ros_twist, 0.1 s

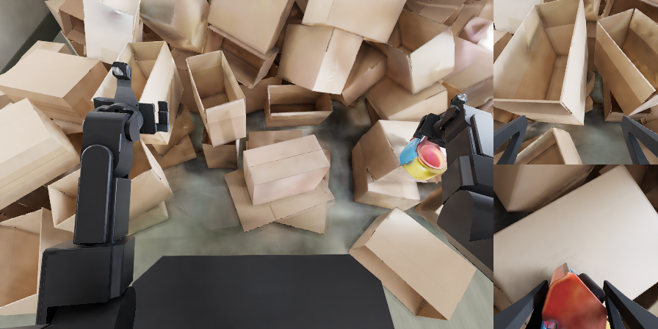R 635 -544 287, 37 -22 -90, -51 -86 0, 58. L 607 276 447, 83 10 -55, 3 -99 -13, 99. Base. Camera 217 24 841, 51 0 -86, -1 -100 0

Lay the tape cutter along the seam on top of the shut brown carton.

right_twist: {linear: {x: -0.019, y: 0.114, z: 0.034}, angular: {x: 0.01, y: 0.09, z: 0.71}}
right_gripper: {position: 0.017}
left_twist: {linear: {x: 0.000, y: 0.000, z: 0.000}, angular: {x: 0.00, y: 0.00, z: 0.00}}
left_gripper: {position: 0.099}
cmd_vel: {linear: {x: 0.000, y: 0.000}, angular: {z: 0.00}}
